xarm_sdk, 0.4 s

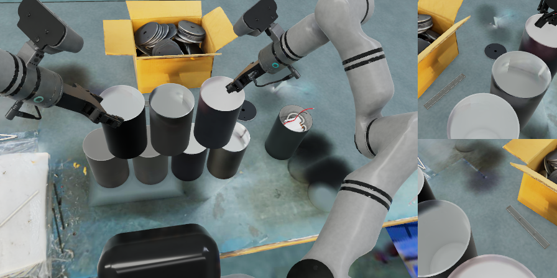R 473 -228 336, 35 33 -88, 69 -72 0, 8. L 382 57 393, 31 -49 -81, -83 -55 2, 63. Camera -19 -9 889, 52 -20 -83, -19 -97 12
right.set_servo_cartesian([472.8, -228.3, 335.7, 179.7, -28.6, 44.1])
right.set_gripper_position(109)
left.set_servo_cartesian([381.7, 57.1, 393.5, 178.9, -35.6, -55.8])
left.set_gripper_position(839)

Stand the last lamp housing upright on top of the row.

right.set_servo_cartesian([474.5, -228.7, 323.5, 179.8, -28.1, 43.7])
right.set_gripper_position(0)
left.set_servo_cartesian([381.7, 57.0, 393.4, 178.9, -35.6, -55.8])
left.set_gripper_position(850)
